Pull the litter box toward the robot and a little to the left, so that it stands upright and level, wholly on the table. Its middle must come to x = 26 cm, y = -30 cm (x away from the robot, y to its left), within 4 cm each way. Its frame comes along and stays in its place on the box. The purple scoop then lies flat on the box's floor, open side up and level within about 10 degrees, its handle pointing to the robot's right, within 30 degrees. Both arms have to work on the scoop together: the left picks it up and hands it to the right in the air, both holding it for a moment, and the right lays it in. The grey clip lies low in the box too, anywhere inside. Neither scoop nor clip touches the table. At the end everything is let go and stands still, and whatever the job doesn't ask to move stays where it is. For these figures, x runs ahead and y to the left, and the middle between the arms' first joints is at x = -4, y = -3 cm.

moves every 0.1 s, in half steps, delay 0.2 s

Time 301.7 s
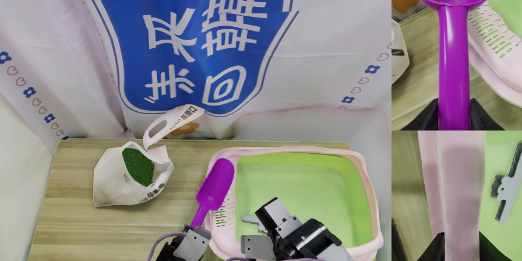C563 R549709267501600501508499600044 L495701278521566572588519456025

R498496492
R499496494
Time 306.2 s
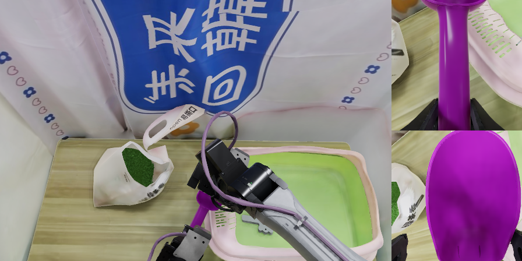C563 R509687306478593529586532460089 L495701278521566572588519456025

R507524496495502495500
R509522494495500495500
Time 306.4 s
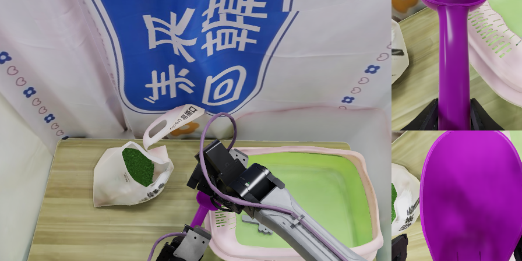C563 R508688306479593529586532460089 L495701278521566572588519456025

R509520494495500495500
R509520494495500495500
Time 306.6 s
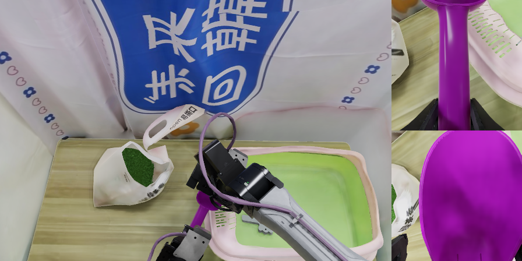C563 R508689306479593529586532460089 L495701278521566572588519456025

R509520494495502495500
R507518494
R505512497
R503506497498500498460
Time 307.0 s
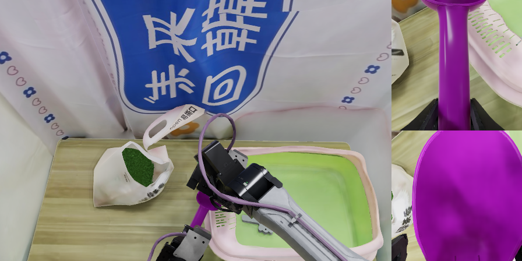C563 R509690306480594528586530459089 L495701278521566572588519456025

R504502499500500500460
R503500497500500500460
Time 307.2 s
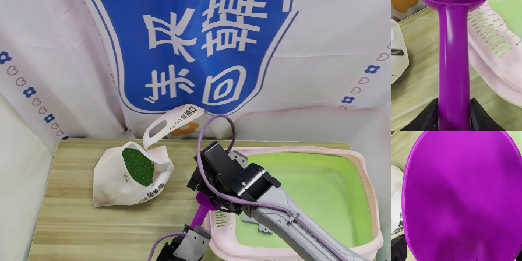C563 R509691305481594527586529459069 L495701278521566572588518457025

R498496500500500502460
R498496500500500502460
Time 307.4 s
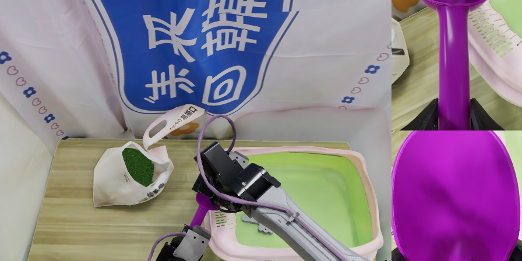C563 R510692305482595527586529458066 L495701278521567572588518457025

R498496500500500502460
R498496500
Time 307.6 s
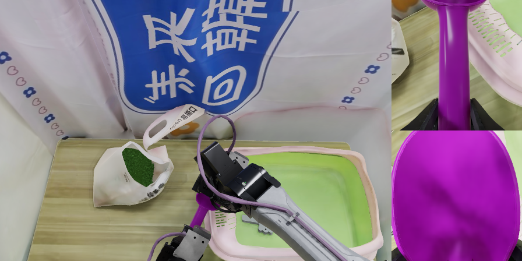C563 R510692305482595527586529458066 L495701278521567571588518457025

R498496500
R498496500
R498496500
R498496500
R498496500
R498496500
R498496500
R498496500
R498496500
R498496500
R498496500
R498496500
L502500500500502500531
L502500500500502500531
L500500500500500500526
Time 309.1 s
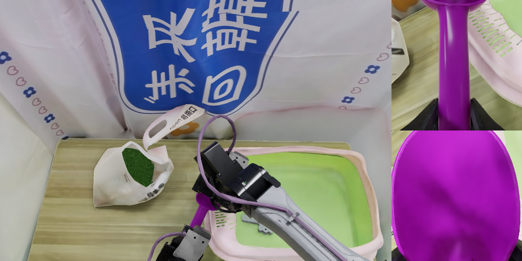C563 R510692305481595527586529458066 L495701278521567572588519456029

L494504499
L491506498
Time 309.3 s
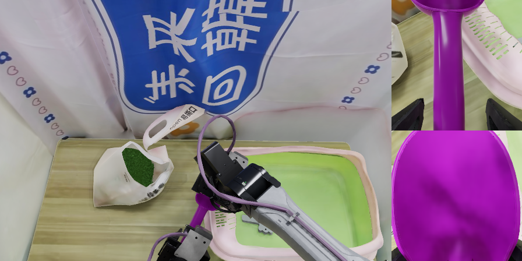C563 R509692305481594526586529458066 L496700278523566572588518455055

L491506498
L471490478497496507500
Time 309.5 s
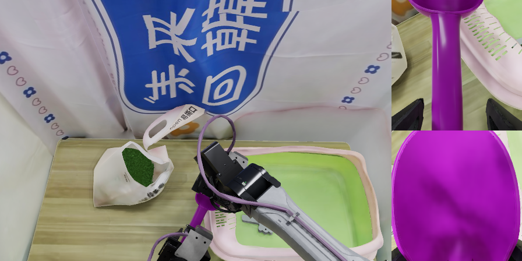C563 R509692305481594526586529458066 L496700278523566572588518455055

L452472457496492511500
R517486502498472492490 L435450447495498505515
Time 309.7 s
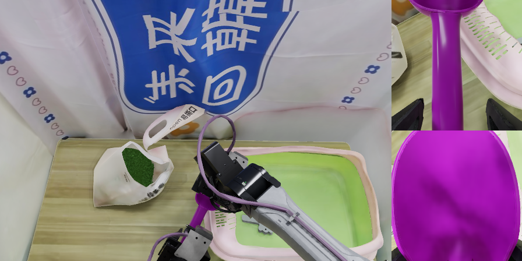C563 R509692305481594526586529458066 L495700277522567571587519455055

R533476503495444487490 L423434449496502499515
R546464514496416480490 L416450480497500495527
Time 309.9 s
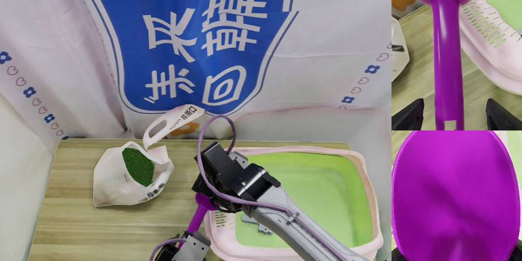C563 R509691305480594526587529460066 L493697271523568569586519453062

R558466522493400477490 L419476504497498495520
R551486517494390473490 L439506513497498503510
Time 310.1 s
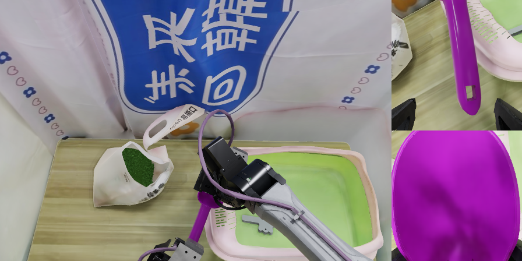C563 R512685308478594525592528475066 L488689268528567568586514451079

R545506508492384471490 L463522510498498509500
R544530496494380471490 L484522503498500511500
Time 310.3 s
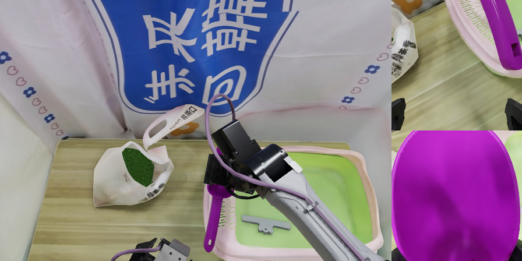C563 R517680313478595524597524496066 L483687269530567568587510452088

R546542494496380472490 L488522503498500509500
R559562491498380472490 L488522503498500509500
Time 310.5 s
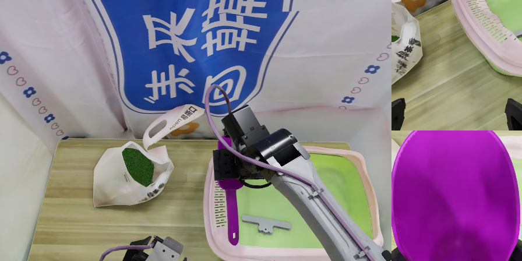C563 R521680315479596519596517522066 L482687269530567568587510452088

R570574493500380471490 L488522503498500509500
R589600486497380470490 L490516502500500508500
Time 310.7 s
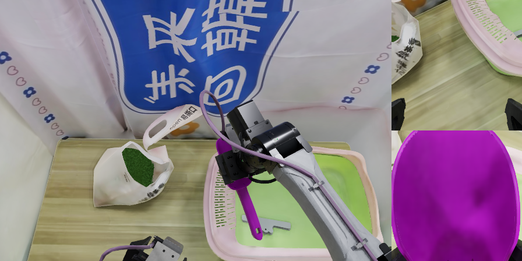C563 R524682315481597515587510548066 L482688269529567568587511452088

R598612482499380469490 L494510501
R608614480502382471490 L496506501
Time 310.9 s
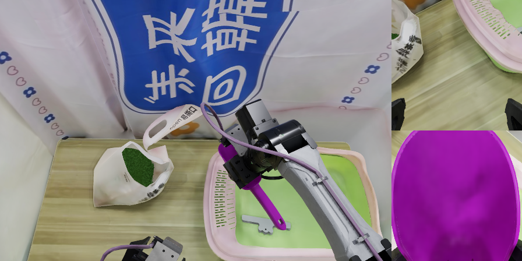C563 R531689315485598509572504569066 L481689269528568568587512452088

R613604483507384474490 L498504502
R601592486506402480490
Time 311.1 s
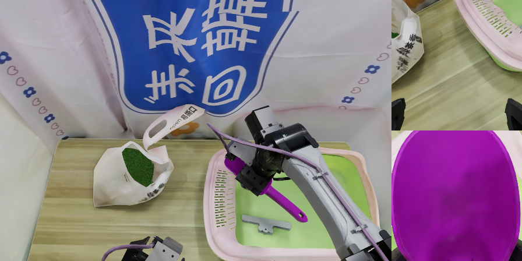C563 R540700313491600503552502586066 L481690269527568568586513452088

R589590486504416483490
R555584490504446489490
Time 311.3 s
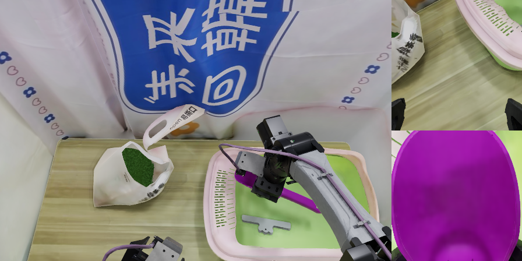C563 R550707311496600502530499595066 L481690269527568568586514452088

R528578490501470494490
R508566492500486498490
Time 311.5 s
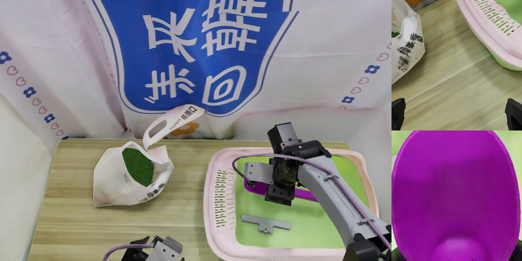C563 R556714310499600503516498599066 L481690269527569568586514452088

R502566489496492499490
R502564483491496498490
